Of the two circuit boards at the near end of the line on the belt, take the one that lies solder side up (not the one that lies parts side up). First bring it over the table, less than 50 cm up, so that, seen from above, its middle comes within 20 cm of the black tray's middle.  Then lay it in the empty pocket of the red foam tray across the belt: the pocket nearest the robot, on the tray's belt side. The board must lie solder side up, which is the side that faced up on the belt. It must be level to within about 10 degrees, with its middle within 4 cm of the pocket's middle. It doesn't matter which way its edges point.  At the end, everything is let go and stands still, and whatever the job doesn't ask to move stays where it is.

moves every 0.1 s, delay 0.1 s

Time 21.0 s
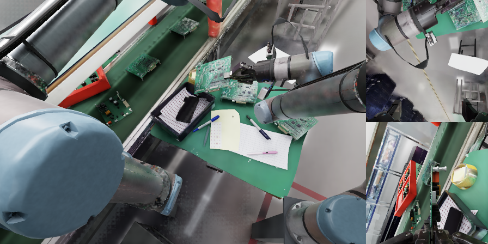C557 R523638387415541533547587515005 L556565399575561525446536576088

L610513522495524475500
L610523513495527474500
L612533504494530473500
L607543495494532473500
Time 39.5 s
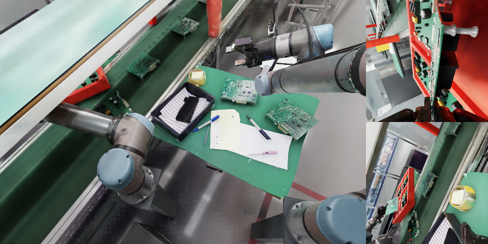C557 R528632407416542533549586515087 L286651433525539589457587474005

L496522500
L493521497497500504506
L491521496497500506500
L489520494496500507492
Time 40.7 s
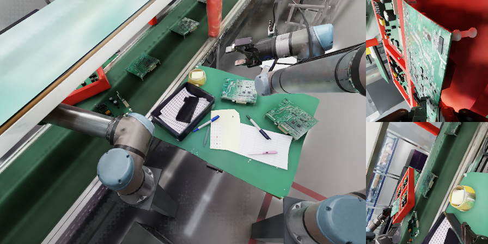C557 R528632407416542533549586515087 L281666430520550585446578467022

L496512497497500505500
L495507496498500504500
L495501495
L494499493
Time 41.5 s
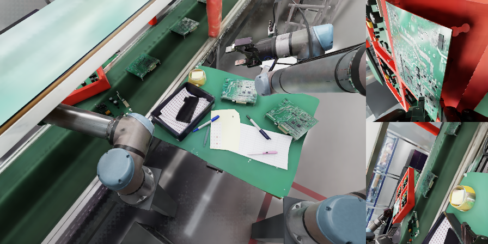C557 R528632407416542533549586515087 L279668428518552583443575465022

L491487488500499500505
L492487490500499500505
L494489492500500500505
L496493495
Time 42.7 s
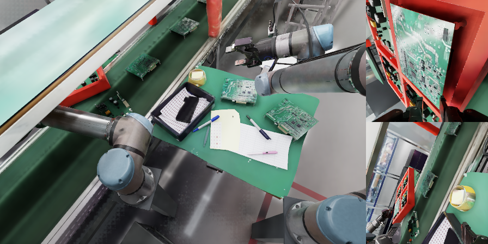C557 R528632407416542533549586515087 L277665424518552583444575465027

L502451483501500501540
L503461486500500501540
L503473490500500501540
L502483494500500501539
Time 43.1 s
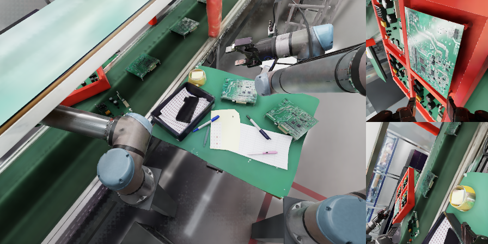C557 R528632407416542533549586515087 L277655421517552584443575465063

L502490497500500500525
L501494499500500500514
L501495500500500500512
L501496500
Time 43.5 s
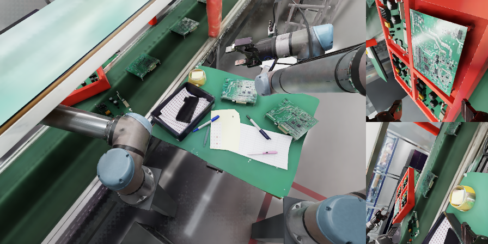C557 R528632407416542533549586515087 L277653420517552584443575465088

L500497500
hold
hold
hold
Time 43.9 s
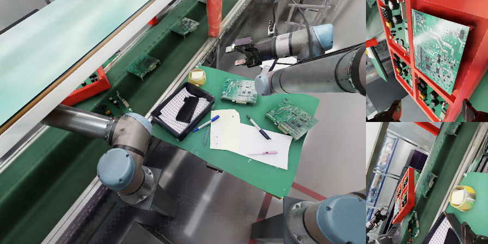C557 R528632407416542533549586515087 L277652420517552584443574465088

hold
hold
hold
L500502500
L500502500
L500502500
L500502500
L500502500
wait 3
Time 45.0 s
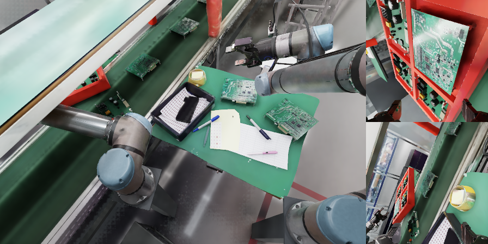C557 R528632407416542533549586515087 L277652420517552584443574465088

hold
hold
hold
hold
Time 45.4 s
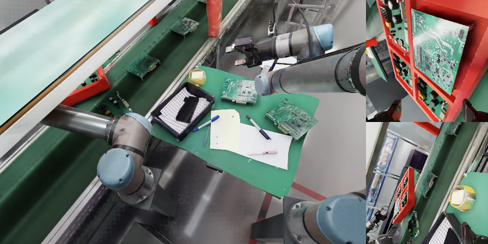C557 R528632407416542533549586515087 L277652420517552584443575465088

hold
hold
hold
hold
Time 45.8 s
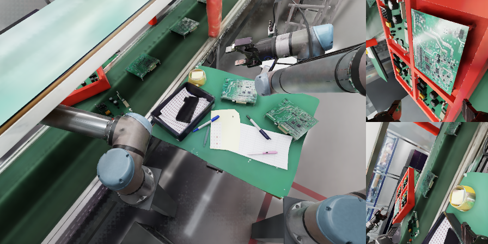C557 R528632407416542533549586515087 L277652420517552584443575465088

done
